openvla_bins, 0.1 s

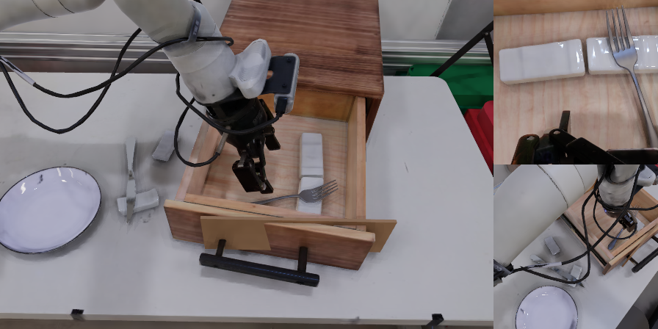R 43 10 674, 40 58 71, -17 81 -56, 87. Camera 607, 0 -64 -77

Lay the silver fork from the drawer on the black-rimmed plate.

127 131 126 119 120 126 137
